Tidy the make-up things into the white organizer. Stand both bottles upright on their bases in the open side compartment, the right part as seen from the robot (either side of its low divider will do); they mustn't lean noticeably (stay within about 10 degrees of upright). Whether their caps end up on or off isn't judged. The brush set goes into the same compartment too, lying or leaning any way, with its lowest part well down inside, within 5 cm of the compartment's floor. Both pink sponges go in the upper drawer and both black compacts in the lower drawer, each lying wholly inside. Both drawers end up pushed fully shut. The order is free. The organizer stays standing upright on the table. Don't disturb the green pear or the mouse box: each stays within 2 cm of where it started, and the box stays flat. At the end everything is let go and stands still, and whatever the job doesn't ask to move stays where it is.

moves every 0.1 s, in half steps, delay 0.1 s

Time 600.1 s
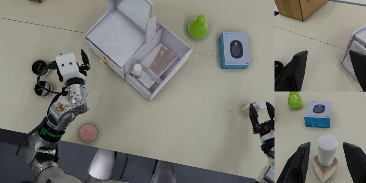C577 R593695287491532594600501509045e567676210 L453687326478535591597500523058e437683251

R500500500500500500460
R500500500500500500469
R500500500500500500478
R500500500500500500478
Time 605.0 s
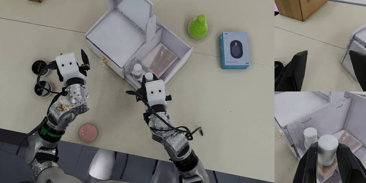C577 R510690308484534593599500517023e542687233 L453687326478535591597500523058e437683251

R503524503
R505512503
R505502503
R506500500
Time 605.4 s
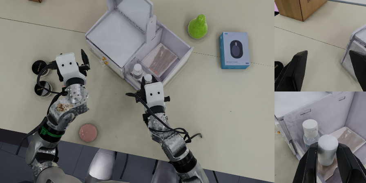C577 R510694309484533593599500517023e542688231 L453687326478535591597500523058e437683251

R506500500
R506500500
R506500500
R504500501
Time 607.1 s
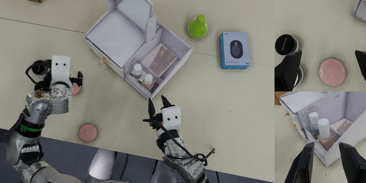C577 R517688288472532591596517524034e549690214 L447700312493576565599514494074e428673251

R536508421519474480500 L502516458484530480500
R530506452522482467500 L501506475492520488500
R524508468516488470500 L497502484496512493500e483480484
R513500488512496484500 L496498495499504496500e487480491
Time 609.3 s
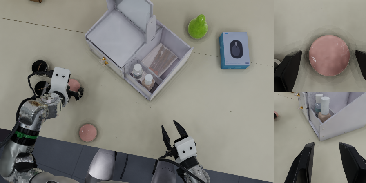C577 R524692273462528588592501539034e557680190 L447716306514583554597500476074e425674244

hold
hold
hold
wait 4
R484500515509490489500 L502500499500502500469
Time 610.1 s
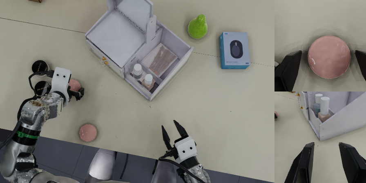C577 R524692273462528588592501539034e557681191 L447717306514583555597500475074e425674244

R467498530521482477500 L500500500500502500469
R439500549533466461500 L500500500500500500481
R422506556539458454500
R412508563540454443500 L499480498499500498500
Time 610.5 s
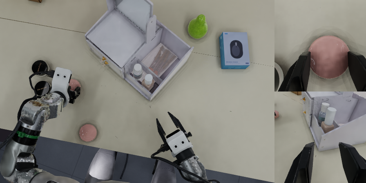C577 R519690280455521587585481549034e558683199 L448717306514583554597500475046e425674244

R407514560536454438500 L501458496498502494500
R407518560532458430500 L505426488493506483500
R409522560529462427500 L507406479490508474500
R413524558525470422500 L497400488496510472500
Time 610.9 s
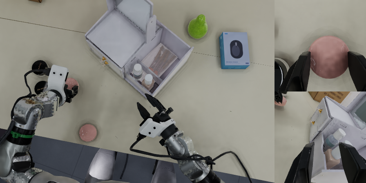C577 R503689292440521577555441559034e558683221 L447709305518583553596496473046e424670245

R417524557522474419500 L488406501503512474500
R420524556519482413500 L467424528518510484500e480446487
R425526559518488412500 L449444548529506494500e485460484
R434526559518494410500 L442456565539506499500
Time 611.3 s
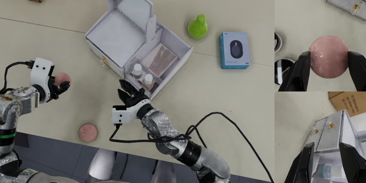C577 R486690302441538571511417554034e549675242 L444694306532578553593485466046e420662245

R438520559518496412500 L438456574546506501500
R455518553516500425500e394446543 L440462565541504505500
R470512546513504438500e404458521 L447472553535504505500
R490506538511506457500 L461480536524502505500
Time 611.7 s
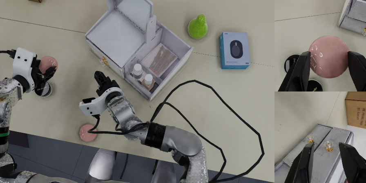C577 R473693309458556571468418546034e531664255 L435688317535564569591494460046e419659243

R496496530510504470500 L469484530518500505500
R502496520508502483500 L482492516509500502500
R502492514507500490500 L488498508
R503490510507500494500 L492500500
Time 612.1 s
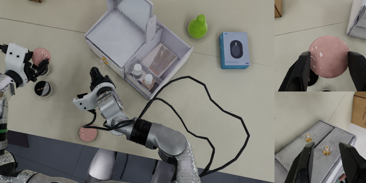C577 R471695313468561573456422546034e523661255 L431686322535557574591499458046e420659244

R500488508507498496500 L494498502
R500486508507500496500 L494498502
R500486508507500496500 L494496502
R500490506506500498500 L496498501
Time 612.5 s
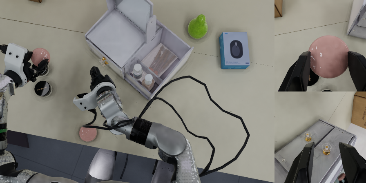C577 R471694313469560573455422544034e522661255 L431686322535557574591499458046e420659244

R501496502
hold
hold
hold
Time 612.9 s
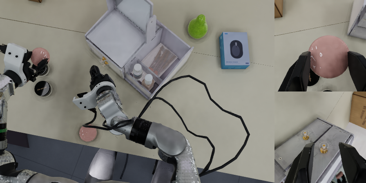C577 R471694314469559574455422543034e522661255 L431686322535557575591499458046e420659244

hold
R507506517
R512514534
R514518540
R511518537
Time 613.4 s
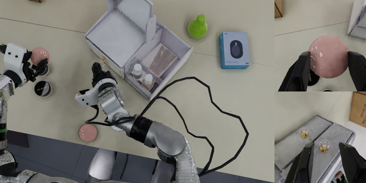C577 R473695317469558575454422542034e521661255 L431686322535557575591499458046e419659244

R504512530
R503510524
R503508518
R504506515
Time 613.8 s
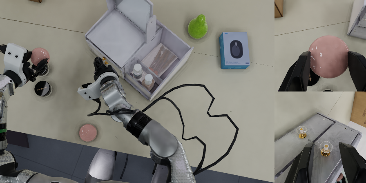C577 R473697322469558575453422541034e517660254 L431686322535557575591499458046e419659244

R503504512
R500504508
R502502506
hold
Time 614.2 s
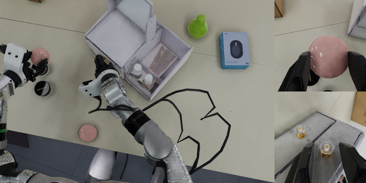C577 R474698324469558575453422542034e514660254 L431686322535557575591499458046e419659244

hold
hold
hold
hold
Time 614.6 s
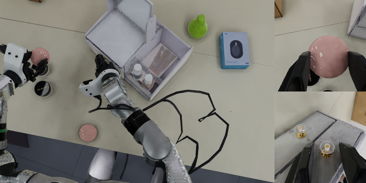C577 R474698324469559575454422542034e513660253 L431686322535557575591499458046e419659244

R500500500500500500465
R500500500500500500465
R500500500500500500480
R498498501502500499483
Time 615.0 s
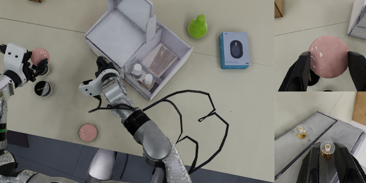C577 R474698324469559575454422543018e513660253 L431686322535557575591499458046e419659244

R498498501502500499483
R498498501502500499483
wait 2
R494500495
R491500490
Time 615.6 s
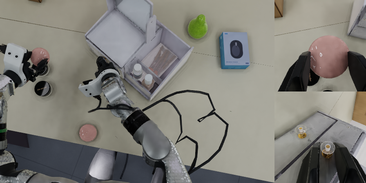C577 R474698324470559575455422543018e513660253 L431686322535557575591499458046e419659244

R482500480
R476500474
R458500456
R446500443
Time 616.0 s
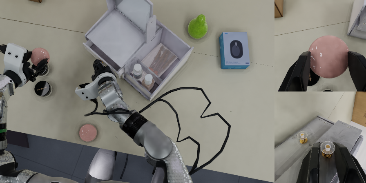C577 R471698321469559575455422543018e514661253 L431686322535557575591499458046e419659244

R436498431
R430498424
R430498424
R438498430
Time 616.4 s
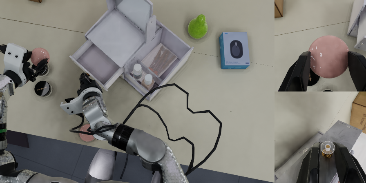C577 R460698309470559575455422544018e510662251 L431686322535557575591499458046e419659244

R454498449
R463498459
R482498480
R491496492
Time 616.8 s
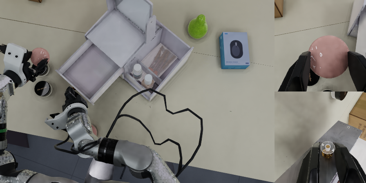C577 R451698299469560574455422544018e504663247 L431686322535557575591499458046e419659244

hold
R501496502
hold
hold
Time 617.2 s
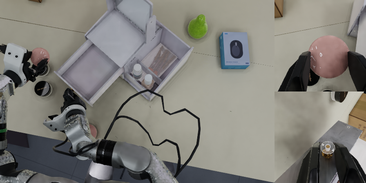C577 R450698299469560574455422544018e503663246 L431686322535557575591499458046e419659244

hold
hold
hold
R501498502502500501518
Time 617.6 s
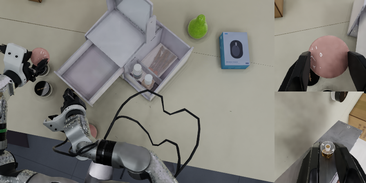C577 R450698299470560574454422544018e503663246 L431686322535557575591499458046e419659244

R501498502501500502518
R500502500498500501515
R503510497493500498500
R505512496493502498500
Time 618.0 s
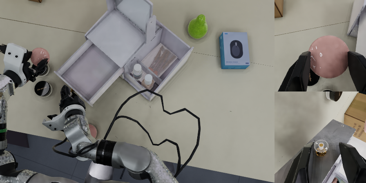C577 R450697299469556577455420540035e503663246 L431686322535557575591499458046e419659244

R501510496494500500500
R501506496
R503498489
R507490481
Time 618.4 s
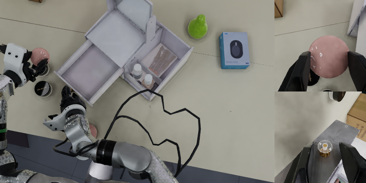C577 R450698299469558575454422542035e503663247 L431686322535557575591499458046e419659244

R513482473496500501500
R516476468496500501500
R527470463485502504500
R540470457473504508500
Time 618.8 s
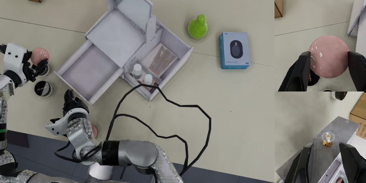C577 R454695295470562573455424546035e508662250 L431686322535557575591499458046e419659244

R549470455458506514500
R557470459447510519500
R562470461442512521500 L527494507502502491500
R563468459440512523500 L552490514501504481500
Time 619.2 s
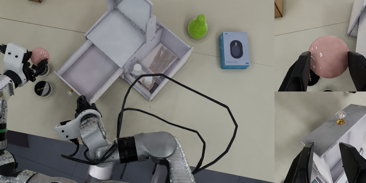C577 R465692289470576557462436566035e518659255 L431685322535557575591499458046e420660245

R577470455439518534500 L595486520501508468500
R589472454439524542500 L619490522500510463500
R600476457451534556500 L635496499492522479500
R603478462462542563500 L638500475488534501500
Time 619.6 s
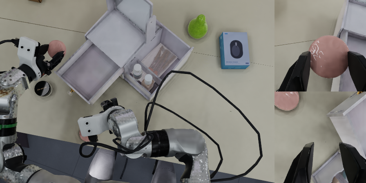C577 R481690281462587531483460590035e535662254 L447682327547547575588485454046e423663249

R597482468478546562500 L616510446484542532500
R594480479490550561500 L596522429481546549500
R586484488500550556500 L566536439478536552500
R584484497506550550500 L548552457473526545500
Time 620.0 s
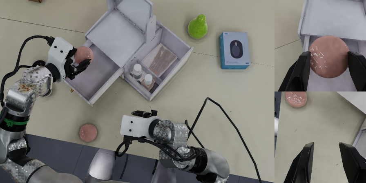C577 R499692274441575530523480595035e551677239 L466681319554560559576495436046e426661255

R584486501511550547500 L526566482471512535500
R587490500511552545500 L512574497471504531500
R583494499510548543500 L507572509476498524500
R577492501511544538500 L507568510479498521500
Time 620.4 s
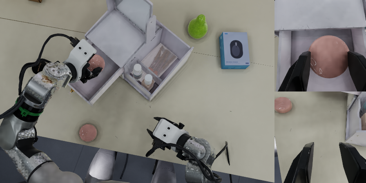C577 R513693272434557550556493582035e551688217 L472689317546576546571499430046e431659262

R561492503510534528500 L506554513487498514500
R546494501507524519500 L508542512495500510500
R525494499505512509500 L505522511
R510496497503504503500 L504506507
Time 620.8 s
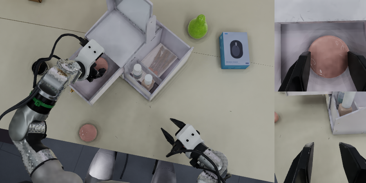C577 R523693272438544565572501569035e545692206 L474698319540583540572499430046e436661266

R501496498 L503498503
L505496503
L505496503
L505496503
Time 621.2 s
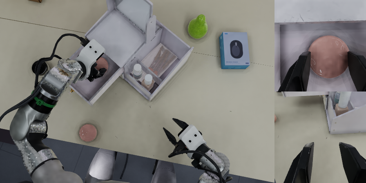C577 R524693272438543566573501568035e545692205 L474699319539583540572500430046e436661266

hold
hold
hold
hold
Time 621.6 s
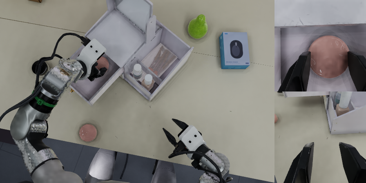C577 R524693272438543566573501568035e545692205 L474698319539583540571500430046e436661266

hold
L500500500500500500520
L500502500500500500520
L500500500500500500512
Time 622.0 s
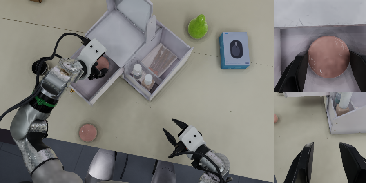C577 R524693272438543566573501568035e545692204 L474698319539583540571500430059e436661266

hold
L498500501
hold
hold
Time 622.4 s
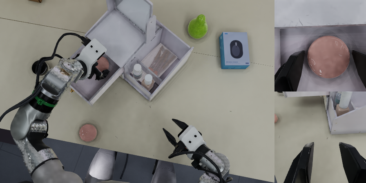C577 R524693272438543566573501568035e545692204 L474698319539583540571500430065e436661266

L489474491503498497500
L479450479506500492500
L482430472519500480500
L490424472529502469500
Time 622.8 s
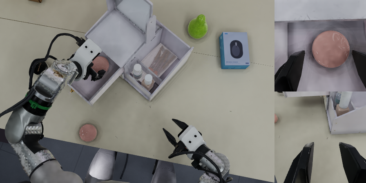C577 R524693272438543566573501568035e545692204 L471694317540581543572501431065e433660264

L513402465535504461500
L534368465540508457500
L530388444528512459500
L511426424513516465500
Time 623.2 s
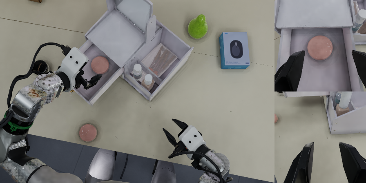C577 R524693272438543566573501568035e545692204 L471681311555564553571497430065e424660253

L495448412504520470500
L490456407502522470500
L479468392497524470500
L471476377495526468500
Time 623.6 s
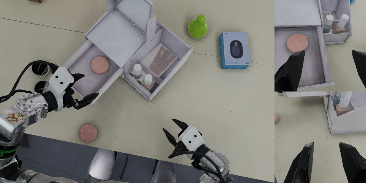C577 R524693272438543566573501568035e545692204 L471675294572552545561483422065e420664240

L465506377497532484500
L462534382502536499500
L467584416510538528500
L470618446518538549500
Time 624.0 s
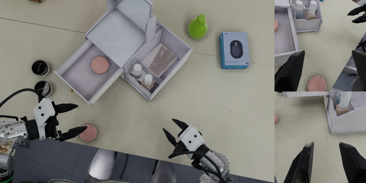C577 R524693272438543566573501568035e545692204 L465678274584546530544474414065e420670222

L480626468518536555500
L484618473514530550500
L488588481509522537500
L491566482503514526500
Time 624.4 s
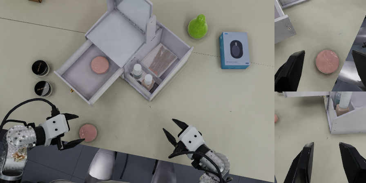C577 R524693272438543566573501568035e545692204 L461697269572566521531496405065e421669215

L496538485500508515500
L499522488498504507500
L499510490
L499508490
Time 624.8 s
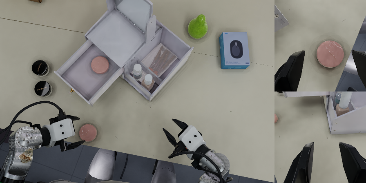C577 R524693272438543566573501568035e545692204 L460702268567571520527502404065e421669214

L499506490
L499506490
L500504492
L500502494
